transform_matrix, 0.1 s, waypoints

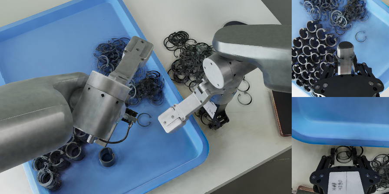R 414 -178 10, 2 1 -100, 97 26 2, 34. L 446 28 116, 38 -13 -91, -64 -75 -16, 28. Camera 134 57 801, 42 -12 -90, -28 -96 0
right matrix: -0.258 0.966 0.021 0.414 0.966 0.258 0.006 -0.178 0.001 0.022 -1.000 0.010; gripper: 0.034
left matrix: 0.667 -0.639 0.383 0.446 -0.644 -0.753 -0.135 0.028 0.374 -0.157 -0.914 0.116; gripper: 0.028

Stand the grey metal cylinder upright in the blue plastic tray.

right matrix: -0.265 0.964 0.015 0.414 0.964 0.265 0.009 -0.177 0.004 0.017 -1.000 0.010; gripper: 0.020
left matrix: 0.591 -0.537 0.603 0.425 -0.454 -0.838 -0.302 0.025 0.667 -0.095 -0.739 0.132; gripper: 0.000
